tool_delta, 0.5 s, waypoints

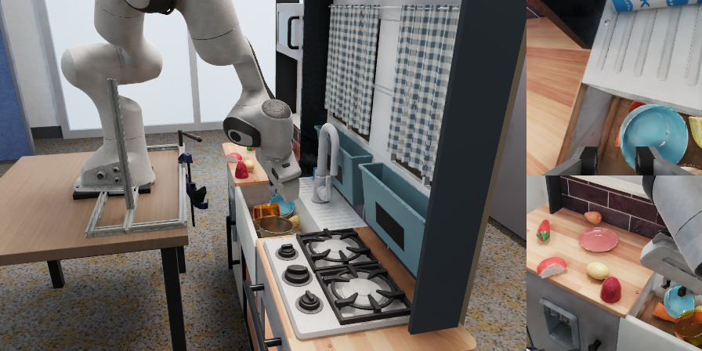R 32 491 1090, 1 91 41, 44 37 -82, 29. Camera 494, 0 39 92, 100 1 0

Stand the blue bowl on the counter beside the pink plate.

R500504536500498503502
